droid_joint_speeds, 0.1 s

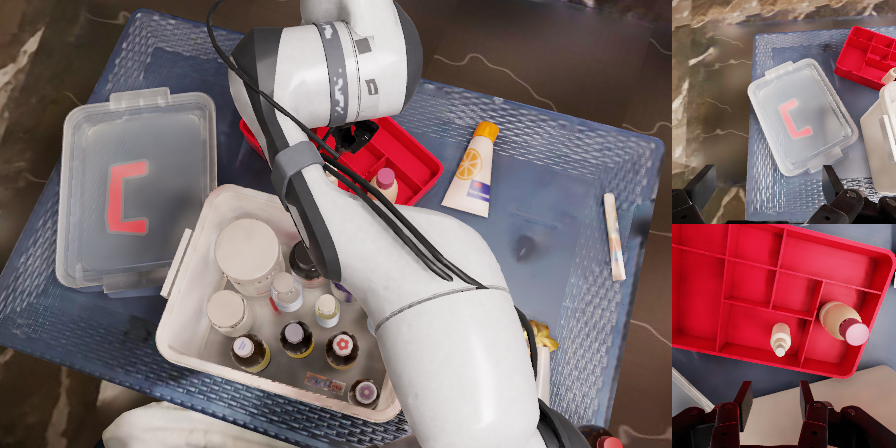R joints 25 57 9 -44 -1 94 44, 654 42 180, -14 3 -99, -26 -97 0, 43. L joints 4 -65 6 -161 2 126 9, 351 401 397, 50 -1 -86, -3 -100 -1, 88. Camera 297 -89 999, 29 9 -95, 31 -95 0

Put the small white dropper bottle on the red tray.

done
